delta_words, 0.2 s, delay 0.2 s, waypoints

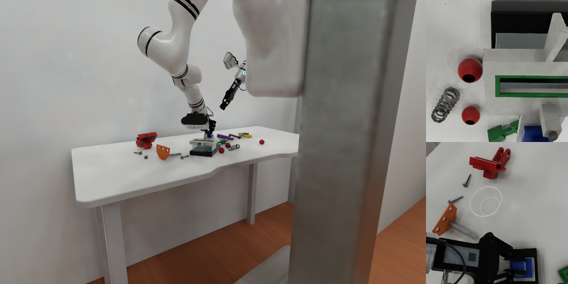R 46 84 1009, -52 84 -17, 20 31 93, 22. L -18 190 968, 22 68 69, -96 4 27, 16. Camera 273, 0 24 97, 100 0 0

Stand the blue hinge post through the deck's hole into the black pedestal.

R right 0 tipaway 0 open 1 L left 1 down 3 near 1 tipnear 1 open 10
